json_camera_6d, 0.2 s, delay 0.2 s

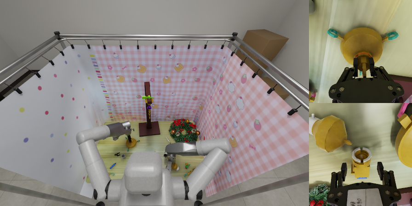R 132 475 1080, 3 54 84, -98 -14 13, 61. L -233 354 1173, -1 69 72, -35 -68 65, 21. Camera 1173, 1 -69 -72
{"right": {"position": [0.132, 0.475, 1.080], "rotation": [-0.188, 0.830, -0.525, -0.982, -0.141, 0.129], "gripper": 0.061}, "left": {"position": [-0.233, 0.354, 1.173], "rotation": [-0.938, 0.246, -0.245, -0.347, -0.680, 0.646], "gripper": 0.021}}

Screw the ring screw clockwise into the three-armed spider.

{"right": {"position": [0.132, 0.475, 1.080], "rotation": [-0.189, 0.830, -0.524, -0.981, -0.141, 0.130], "gripper": 0.062}, "left": {"position": [-0.234, 0.359, 1.174], "rotation": [-0.999, -0.038, 0.015, 0.037, -0.715, 0.698], "gripper": 0.009}}
